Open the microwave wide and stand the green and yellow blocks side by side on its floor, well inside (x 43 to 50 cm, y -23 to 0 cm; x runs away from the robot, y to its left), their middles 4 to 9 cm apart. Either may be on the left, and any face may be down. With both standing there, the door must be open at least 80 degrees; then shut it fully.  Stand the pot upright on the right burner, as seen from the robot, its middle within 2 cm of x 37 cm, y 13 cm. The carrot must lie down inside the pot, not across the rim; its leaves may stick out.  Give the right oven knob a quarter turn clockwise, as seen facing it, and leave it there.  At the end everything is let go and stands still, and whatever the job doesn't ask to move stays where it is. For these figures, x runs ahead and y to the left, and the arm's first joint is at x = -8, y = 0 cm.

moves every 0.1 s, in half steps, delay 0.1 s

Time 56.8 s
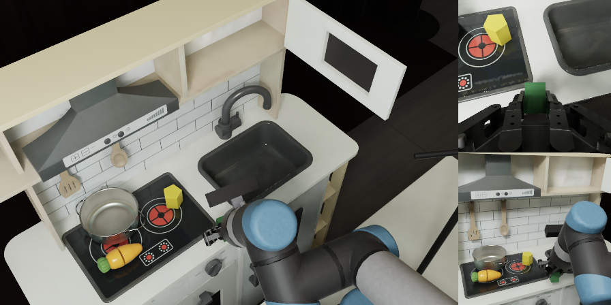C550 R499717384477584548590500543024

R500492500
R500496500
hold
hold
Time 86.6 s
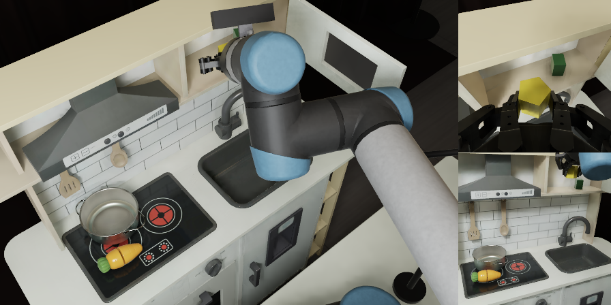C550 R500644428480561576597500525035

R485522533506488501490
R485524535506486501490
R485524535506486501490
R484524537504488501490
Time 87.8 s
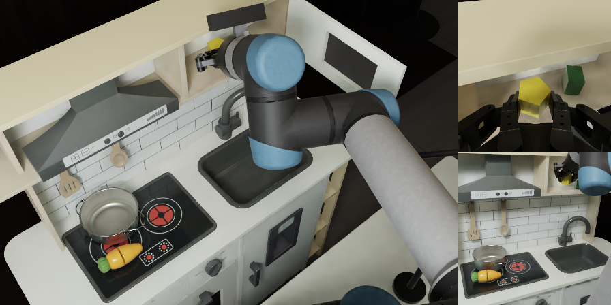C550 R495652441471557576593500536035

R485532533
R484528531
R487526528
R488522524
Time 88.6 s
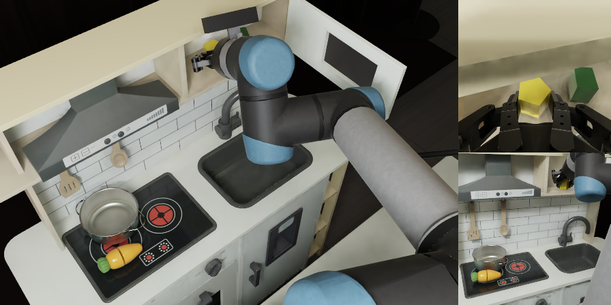C550 R493658447471558576593500536036

R496498501500500500513
hold
hold
hold
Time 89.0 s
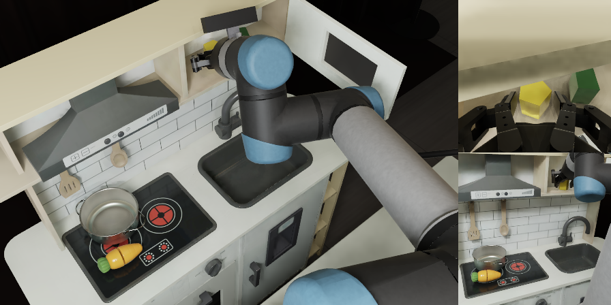C550 R493658447471558576593500536049

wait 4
R504494491
R509488482
R511480472
R513480472
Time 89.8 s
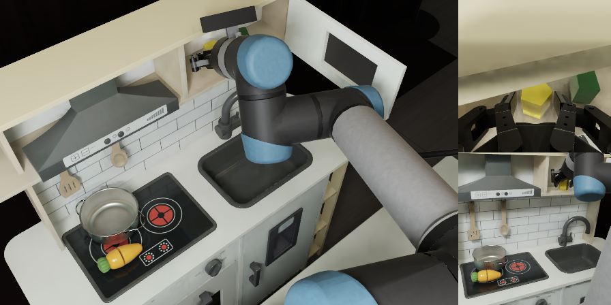C550 R493657446471558576593500536049

R514478469
R515478467
R515476465
R515476465
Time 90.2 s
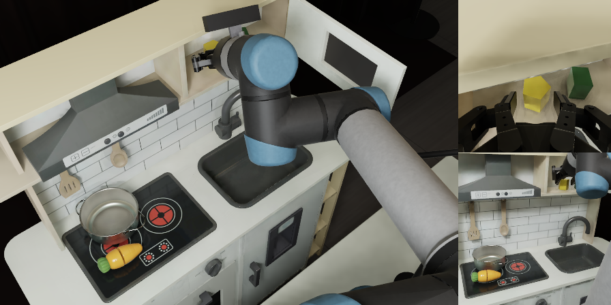C550 R494654443471558576593500536049

R518474463500500500460
R518474463500500500460
R518474461500500500460
R515478467
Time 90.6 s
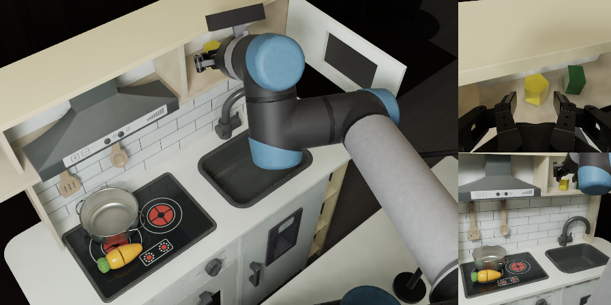C550 R496650438471558576593500536037

R512486476500500500463
R508492484500500500476
R506498491500500500490
R503500495500500500491
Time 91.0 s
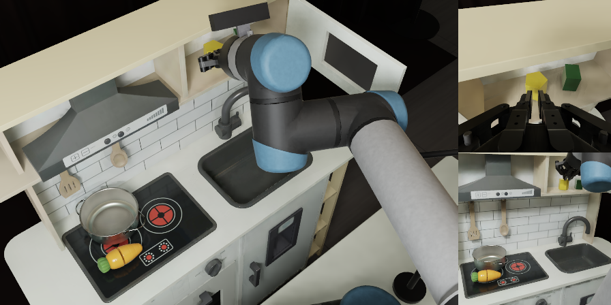C550 R497648436471558576593500536001

R503502497
R502502499
R502502499
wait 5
R498506493498500500499
R492518473489496495499
R486536443479492493499
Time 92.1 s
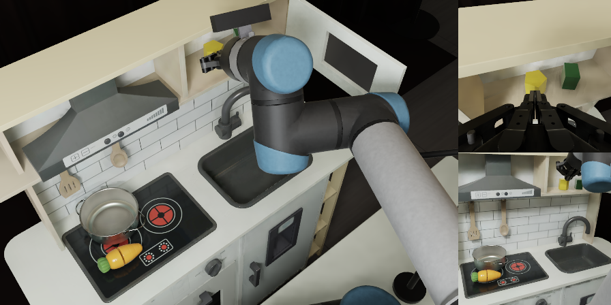C550 R497649435471558576593500536001

R480556406467488485499
R480570375457484481499
R482578351452482478499
R488576342450482477499
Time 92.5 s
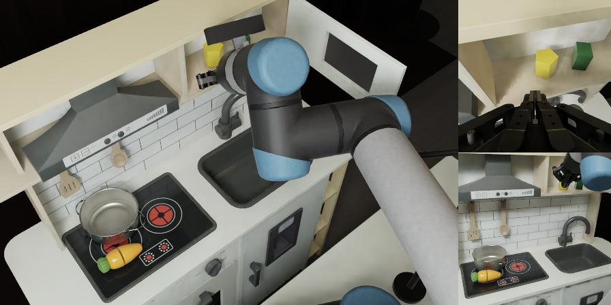C550 R495656424471570565591500541001

R495566350454482478499
R498550378466486481499
R501530416476490488499
R501514449487494493499
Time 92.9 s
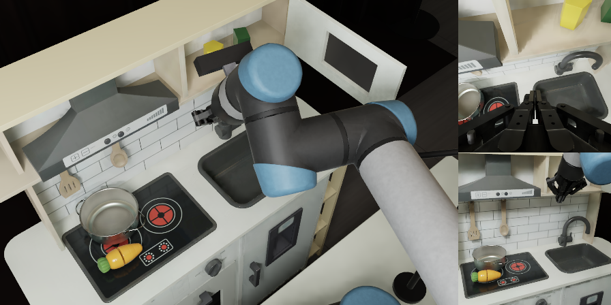C550 R494665407474583549589500547001

R499504473493496496499
R499498487
R498496493
R499494498
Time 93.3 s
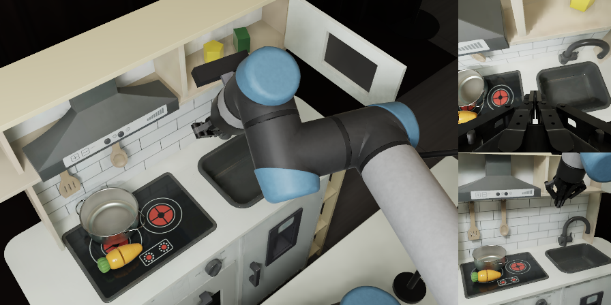C550 R494666404475585546588501548001

R498494500
R498496500
hold
hold
